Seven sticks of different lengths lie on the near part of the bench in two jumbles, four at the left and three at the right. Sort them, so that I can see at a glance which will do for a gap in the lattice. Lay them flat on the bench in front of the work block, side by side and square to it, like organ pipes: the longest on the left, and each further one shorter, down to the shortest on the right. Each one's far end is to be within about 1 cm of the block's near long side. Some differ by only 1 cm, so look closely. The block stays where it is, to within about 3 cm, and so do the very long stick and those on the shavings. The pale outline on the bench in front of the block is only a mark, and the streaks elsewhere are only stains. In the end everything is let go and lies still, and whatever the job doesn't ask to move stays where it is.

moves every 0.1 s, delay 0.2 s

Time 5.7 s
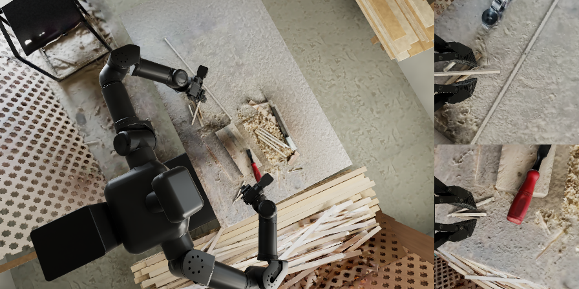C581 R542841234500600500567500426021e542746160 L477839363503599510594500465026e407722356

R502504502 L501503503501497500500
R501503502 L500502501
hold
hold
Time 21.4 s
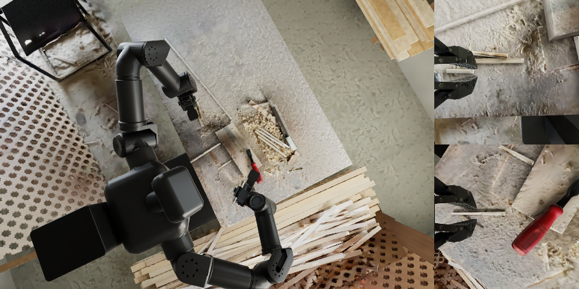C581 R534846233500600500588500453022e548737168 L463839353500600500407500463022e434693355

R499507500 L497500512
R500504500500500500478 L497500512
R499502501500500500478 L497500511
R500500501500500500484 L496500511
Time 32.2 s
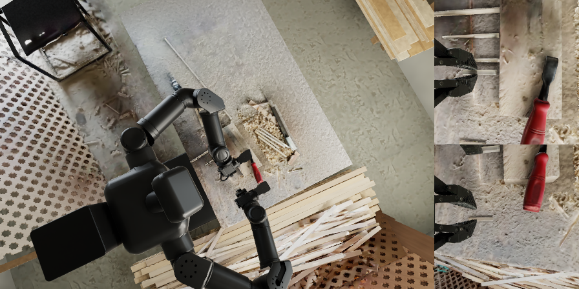C581 R535842228500600500551500414024e546732157 L515847264500600500555500416010e481741332

R505501495 L501504501
R504500496 L501504501
R503500497 L501502500
R502500499 L501501500
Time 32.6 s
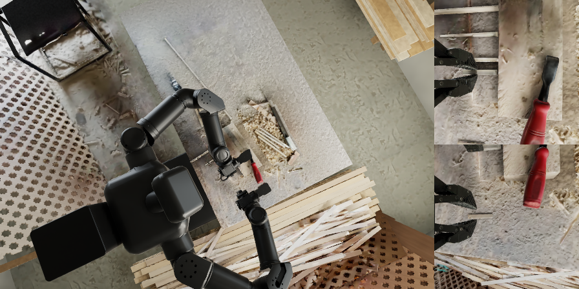C581 R537842227500600500551500414024e545732156 L516849264500600500555500416010e481742332

hold
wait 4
R500506499500499500500 L501500500500500500514
R500513499500497500500 L501500500500500500508
R499516499 L499489502500500500506
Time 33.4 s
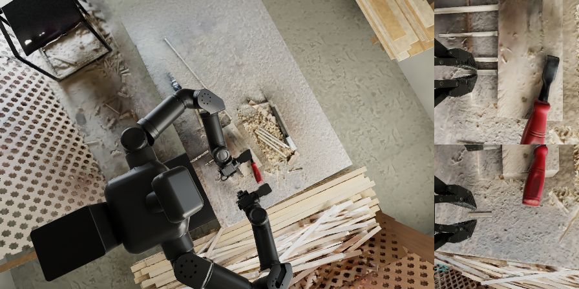C581 R538843226500600500551500414024e545732156 L516849265500600500555500417011e481741332

R498515500 L498477503
R498511500 L495478512500508500511
R498507500 L491486520500516499511
R499503500500500500476 L488493528500518500508e485483520
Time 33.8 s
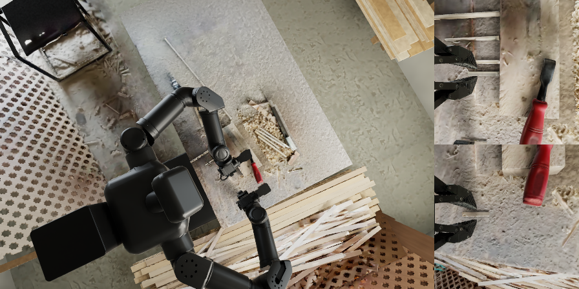C581 R537848226500600500553500415024e546734157 L514843266499600500551500414019e480738335

R500502500500500500476 L487496529500518500500
R500501500500500500483 L488498529500518500500
R499501500500500500491 L486499528501518500500
R499496500500500500491 L487499529501517500500
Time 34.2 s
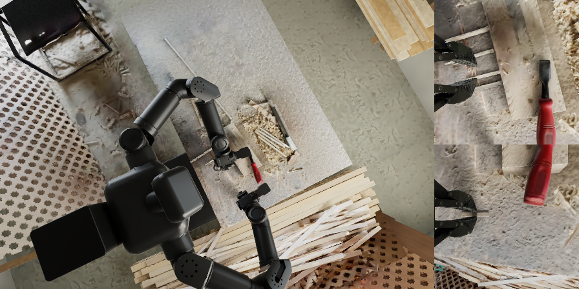C581 R537849226500600500553500415010e545734158 L509841276500600499525499403027e475732341

R499492500500500500491 L486499528501518500500
R500484500 L487499529501518500500
R501477501 L487499528500518500500
R502475502 L487499528500518500500
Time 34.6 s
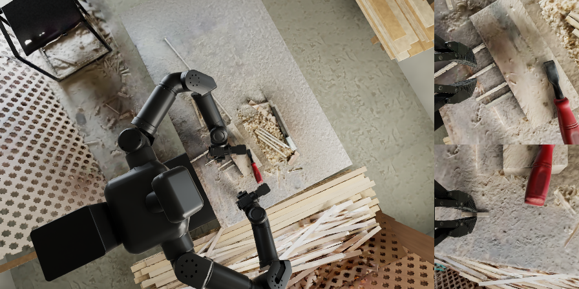C581 R537846226500600500553500415010e545733157 L504841287500600500498500400027e471726346

R502477502 L486499528501517500500
R501486501e498499494 L486499527501517500500
R500494501e498502497 L485499527500518500500
L486499527500518500500
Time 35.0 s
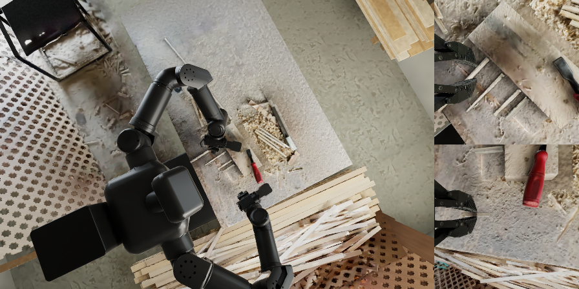C581 R538838226500600500553500415010e545730154 L498841298500600500472500404027e466721349

L485499527501518501500
L485499526501518501500
L485499526500518500500
L484499526500518500500
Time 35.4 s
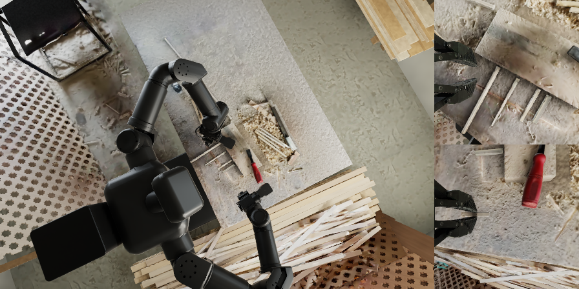C581 R537838226500600500553500415010e545730154 L493841308500600500447500415027e461717352

L484498525500517501500
L484498525500517501500
L484499526500518500500
L488499515500510500500
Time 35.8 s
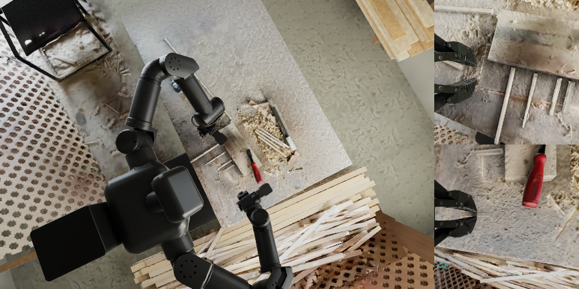C581 R537838226500600500553500415010e545731154 L488841319500600500426500433027e453714355

L489499512500508501500
L492499514500511500500
L489500515500510500500
L492500509500505500500
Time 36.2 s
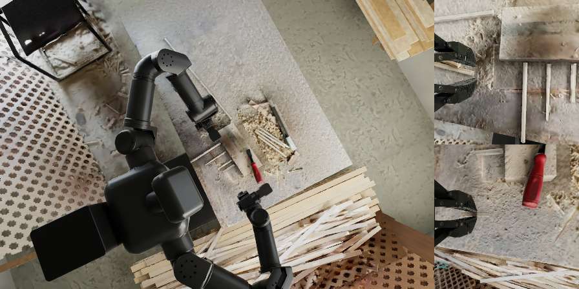C581 R537838226500600500553500415010e545731154 L484841326500600500415500447027e447711357

L494500507500504501500
L496501507500506500500
L495502508500506500500e490500502
L494502506500504501500e491501502
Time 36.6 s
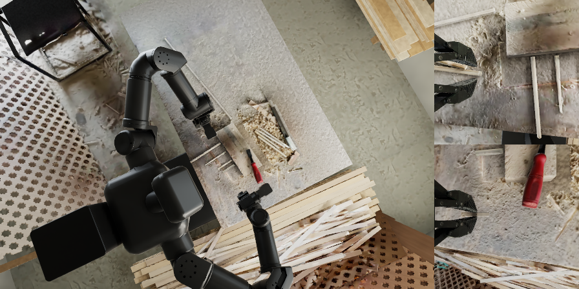C581 R537838226500600500553500415010e545731154 L482841329501600500411501455027e444709357

L496501504500503500500
L497501504500503500500
L496501504499503500500
L497501504500503500500
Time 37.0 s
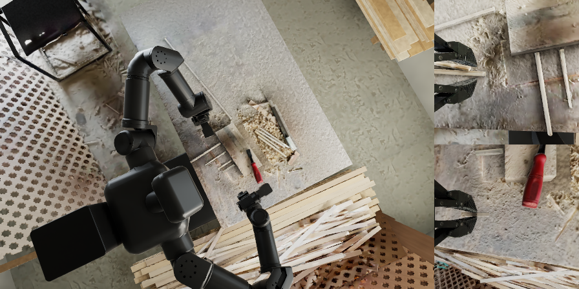C581 R537838226500600500553500415010e545731154 L481842331500600500408500460027e441709358

L497501505
L498501502
hold
hold
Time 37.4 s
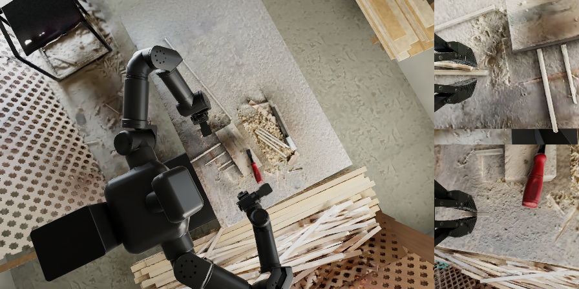C581 R537838226500600500553500415010e545731154 L480843333500600500407500463027e441708358

hold
R496500510 L500507501500501500500
R491500520 L500514501
R487500527 L499515500
R487501527500498501491 L499514499
R487501527 L500510499
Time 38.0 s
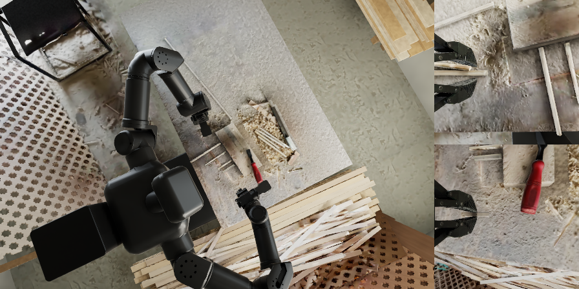C581 R535838232500600500552500415010e546732159 L480847333500600500407501463027e442710358

R487501527 L499507499
R487501527e501514523 L500503499499500500473
R487501526e500514523 L500501499499500500473
R486503527 L500500501500500500481
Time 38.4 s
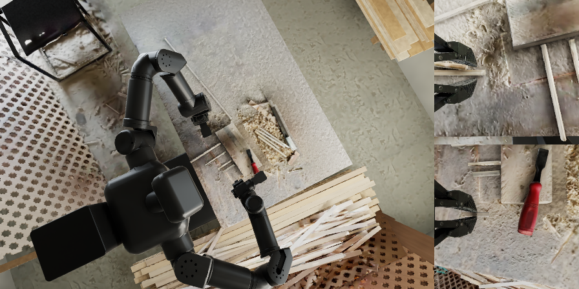C581 R530838242500600500554500416010e548736168 L480849333500600500407500464020e444712358

R487504527 L500500501500500500489
R488506527 L500495501500500500489
R489507525 L500492501500500500489
R492505516 L500493500
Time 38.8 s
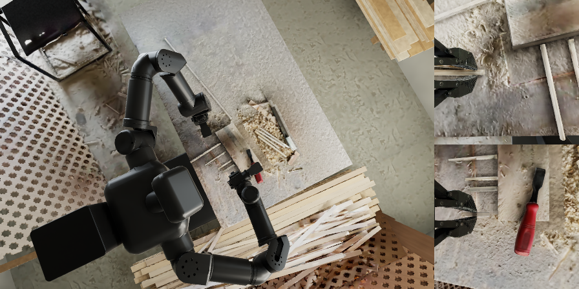C581 R526839253500600500554500416010e548740177 L480849333500600500407500464012e444712358

R495508512 L500490499
R497511510500499500491 L499487499
R497512510 L501487499
R497510507 L501490500
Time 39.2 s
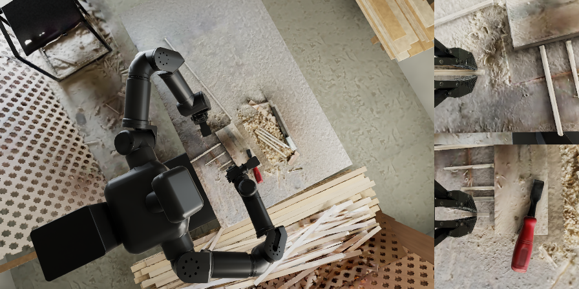C581 R524842259500600500554500416010e547742183 L480845333500600500407500464012e442710358

R499509504 L501492500
R499508502 L500492500
R500507501 L500493500
R500506501 L500494500
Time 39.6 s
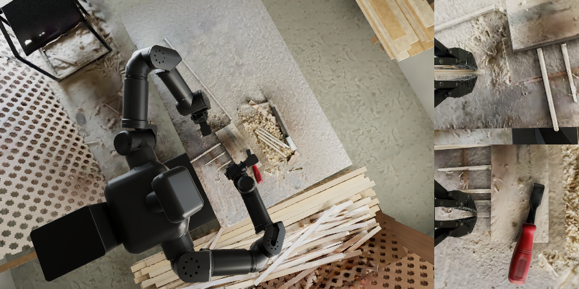C581 R524846260500600500554500416010e546744186 L480842333500600500407500464012e440707358

R500506501 L500495500
R500506500 L500494499
R500506500 L500494499
R500504500 L500496499
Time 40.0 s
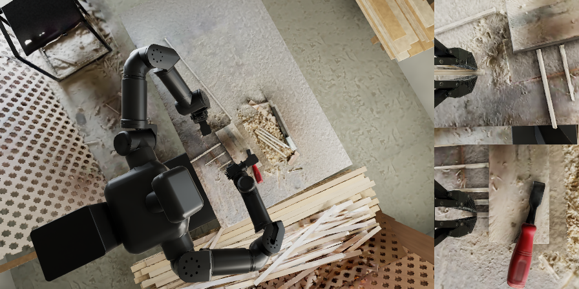C581 R524848261500600500554500416010e546745187 L480839333500600500407500464012e438706358

R499502501
hold
hold
hold
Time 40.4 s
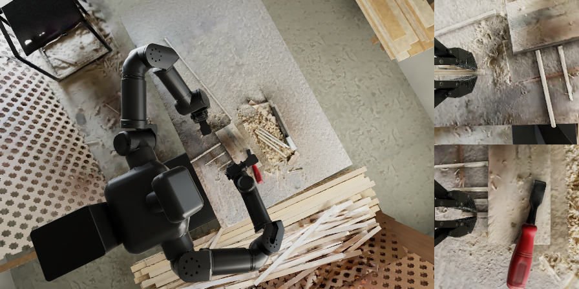C581 R524848261500600500554500416010e546745187 L480838333501600500407500464012e438706358

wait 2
R500501500500500500514 L504500493500491500490
R500501500500500500508 L508500486500483500490
R500488499500500500506 L513500480500481500490
R501476498 L513501481500481500490
R506471488500500499531 L513501484500484499490
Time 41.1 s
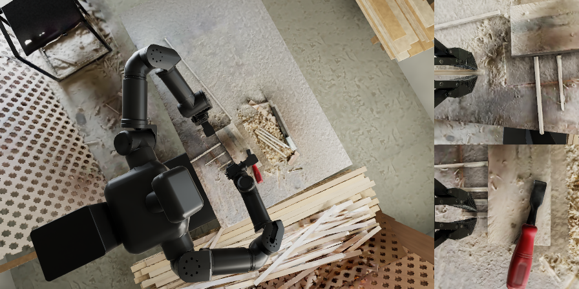C581 R523848260499600499555500416017e546744186 L481838328499600500416500445012e440709358

R510474478500501499531 L510501487500487499490
R511476472500501500524 L509501489500488500490
R509483481500501500510 L506500493500492500490
R509484480 L507500494500492500490
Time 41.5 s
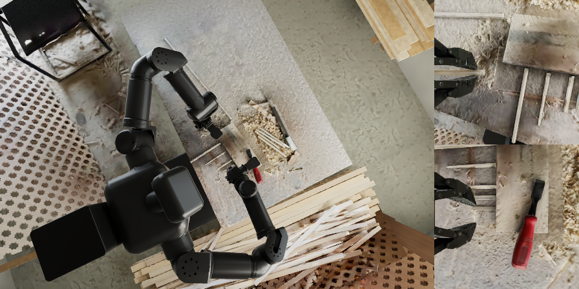C581 R525838253500600500555500416045e548739179 L485838322500600500430500428012e445714357

R508481474 L506501491500489500490
R512478469 L509501490500488499490
R510485479 L507501492500492499490
R509485479 L507500493500492500490
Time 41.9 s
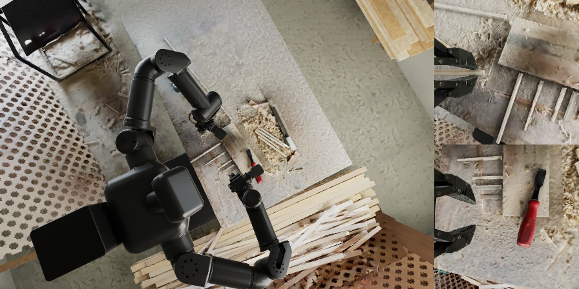C581 R528831243499600499555500416047e548734168 L487838319500600500441500419012e448716357

R508481474 L508500491500489500490
R512478470 L510501490500488499490
R510484479 L507501493500492500490
R509485479 L506501493500492500490
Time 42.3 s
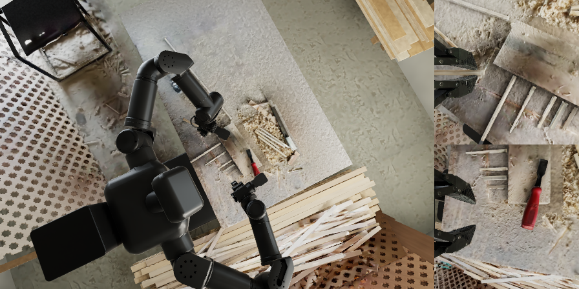C581 R531824234499600499555500417047e546729158 L489838316500600500454500411012e451717356

R508482474 L509500491500489499490
R512478470 L508501490500488500490
R509484479 L506501494500492500490
R506492492 L509501491500488500490
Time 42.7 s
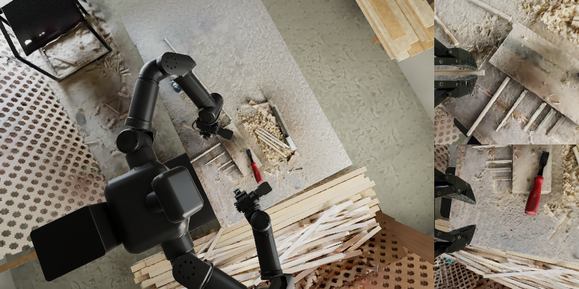C581 R534818224499600499555500417047e544725148 L491838312500600500467500406012e453718355

R501498498 L511501486501482500490
L513502483501481499490
Re501493501 L512502483500481500490e503513498
Re501493501 L511502482499480500490
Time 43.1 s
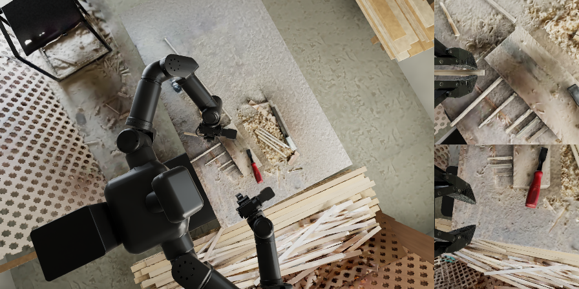C581 R535817222500600499554500416047e542723144 L495839307500600501489501401012e455721355

R501498501 L512503482499480500490
L510504482500480500490
L511505482500480500490
L509506481499481500490
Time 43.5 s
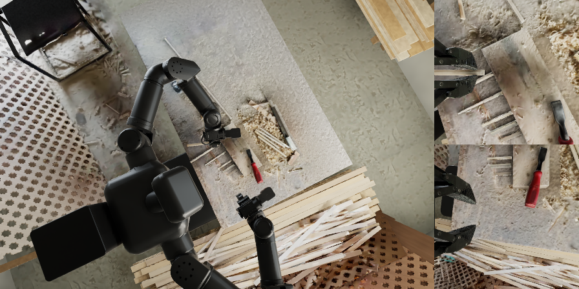C581 R535816222500600500554500416047e542722144 L500839301500600501519501402012e456726353

L510507482500481500490
L505505488500489500490
L503507491499491500490
L505510494500488500490
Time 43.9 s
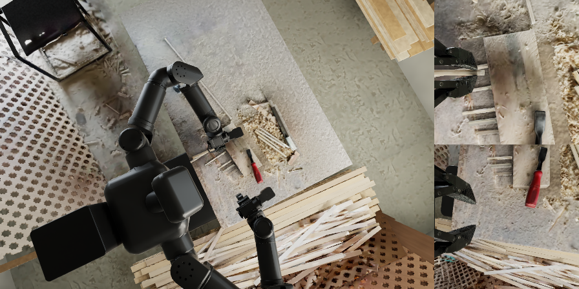C581 R535816222500600499554500416047e542722144 L503842295500600500542500409012e459731352

L504511494500488501490
L502506496500493501490
Re501494501 L501505499
Re501493501 L502506500
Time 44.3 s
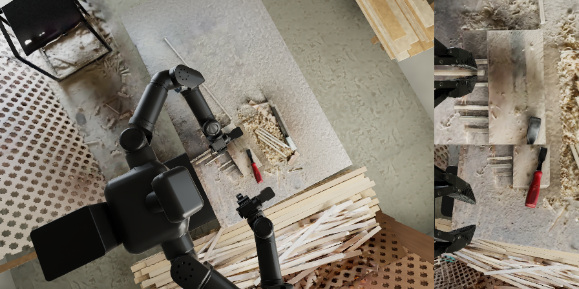C581 R535816222500600499554500416047e542721145 L505845293499600500554500416012e460734351

L502507500
L501506501
L500506500
L501506500
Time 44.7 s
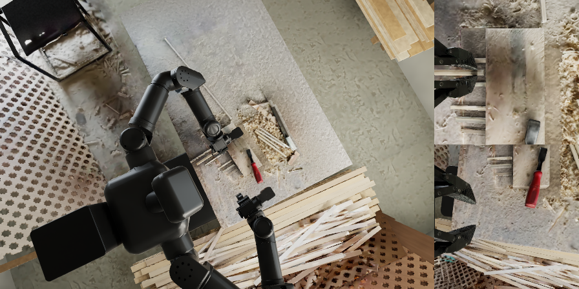C581 R535816222500600500554500416047e542720145 L505847293500600500555500416012e460735350

L501506500
L501504501
L500502500
hold
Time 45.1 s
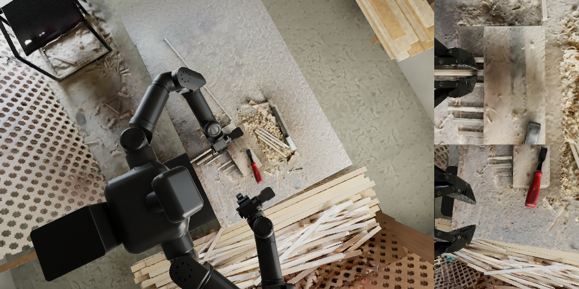C581 R535816222500600499554500416047e542720145 L506849293500600500555501416012e461736350

hold
hold
L500501500500500500514
L500501500500500500508
L500500500500500500506
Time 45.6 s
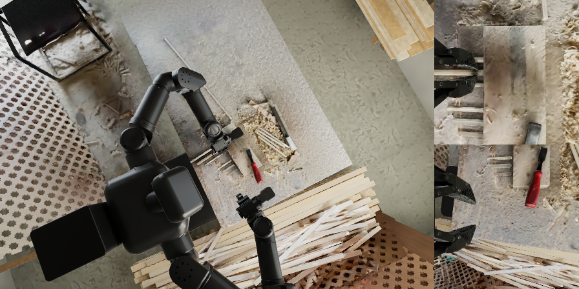C581 R535816222500600499554500416047e542720145 L506849293499600500555501416013e461736349

hold
hold
hold
L500490501
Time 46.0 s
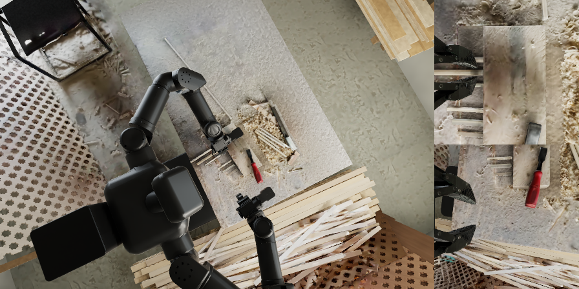C581 R535816222500600499554500416047e542720145 L506849293499600500555501416019e460735350

L499480501
L497480509500508499507
L494486516499516499507
L492492522500518500505
L492495525501518500500
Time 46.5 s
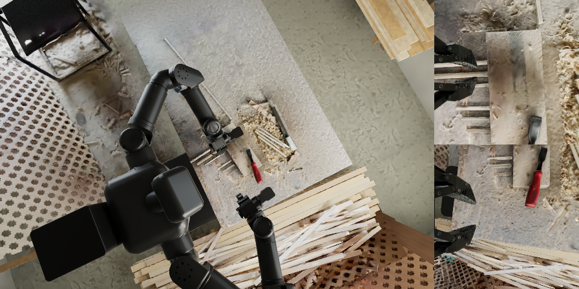C581 R535816222500600499554500416047e542720145 L503843295500600499544500410024e458731352

L491497525501519499500
L490498525501518499500
L490498524500518500500
L491498524500518500500
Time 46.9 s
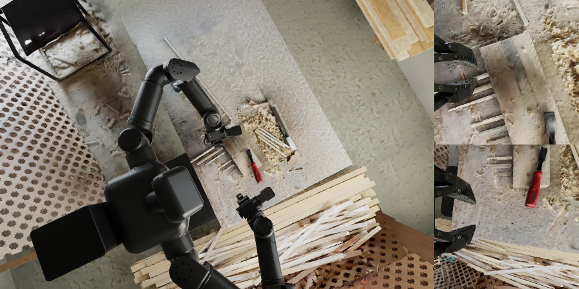C581 R535816222500600499554500416047e542720145 L499841305500600500517500401025e455726354

L491499525501518500500
L490499524501518500500
L490499524500519500500
L490499523500519500500
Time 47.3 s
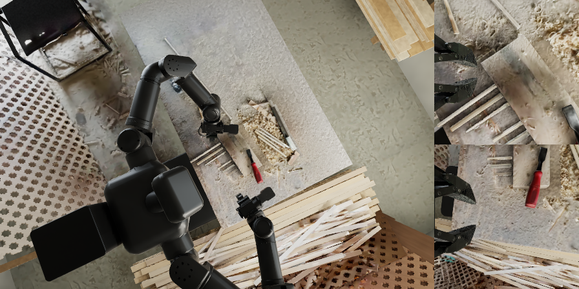C581 R535816222500600499554500416047e542720145 L495841314500600500489500401025e452722356

L489499523501518500500
L489499521500518500500
L488499521500518500500
L488498521500518500500
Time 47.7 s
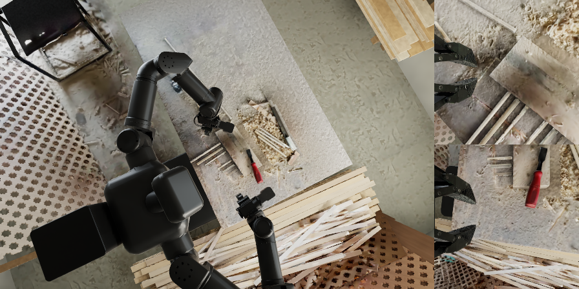C581 R535816222500600499554500416047e542720145 L491842323500600500462500408025e447719357

L488498520500519500500
L488499520500519500500
L487499520500518501500
L487499520500518501500
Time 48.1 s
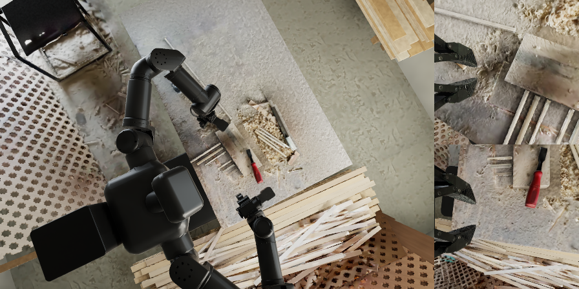C581 R535816222500600499554500416047e542720145 L487841332501600500437501422025e441717358

L488499520500518500500
L486499520499518500500
L487499519499517500500
L489500517500515500500
